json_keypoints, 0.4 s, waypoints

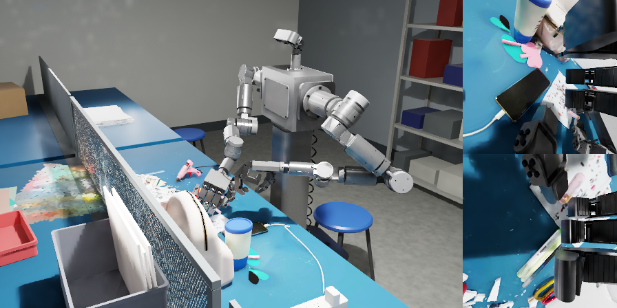R 429 163 35, 18 0 -98, -87 -46 -16, 5, tips -60 -81 123, -61 -99 123, -32 -96 100, -5 -90 66. L 314 277 148, 19 8 -98, 98 -7 18, 24, tips -57 91 120, -58 119 116, -35 144 124, -11 105 32. Camera 904 1675 855, -32 -88 -34, -94 34 0
{"right": {"points": [408.0, 163.3, 153.6, 440.0, 168.7, 37.4, 418.2, 157.2, 33.5], "thumb": [-59.9, -80.6, 123.2], "index": [-61.4, -98.5, 123.1], "middle": [-31.8, -96.0, 99.7], "ring": [-5.3, -90.3, 65.5]}, "left": {"points": [291.9, 268.2, 265.7, 336.0, 275.7, 152.2, 292.4, 279.0, 144.1], "thumb": [-57.2, 91.2, 119.7], "index": [-58.1, 118.8, 116.0], "middle": [-35.2, 144.4, 124.3], "ring": [-11.1, 104.8, 32.2]}}

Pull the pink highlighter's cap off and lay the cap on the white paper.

{"right": {"points": [409.2, 162.5, 146.0, 439.7, 167.0, 29.5, 420.4, 157.1, 26.1], "thumb": [-60.0, -80.4, 123.5], "middle": [-31.8, -95.9, 99.6], "ring": [-5.4, -90.1, 64.7]}, "left": {"points": [292.0, 268.2, 265.8, 337.6, 275.6, 152.6, 291.1, 279.1, 144.0], "thumb": [-57.2, 91.3, 119.6], "index": [-58.0, 118.4, 115.8], "middle": [-35.1, 144.1, 124.1], "ring": [-11.1, 104.8, 32.4]}}
